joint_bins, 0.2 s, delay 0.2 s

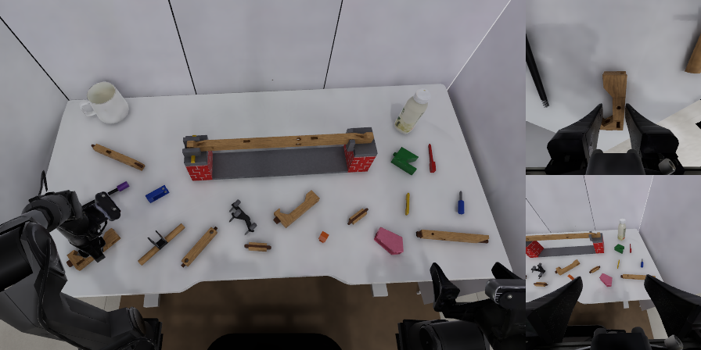R joints 10 0 -28 -6 63 6, 103 -312 249, 86 3 -51, 2 -100 -2, 100. L joints 28 97 -40 14 37 64, 198 454 31, -9 14 -99, -72 -69 -3, 36. Camera -5 23 834, 44 2 -90, 1 -100 -2

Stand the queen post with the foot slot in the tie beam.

128 128 128 128 128 128 255 128 130 128 129 126 127 91
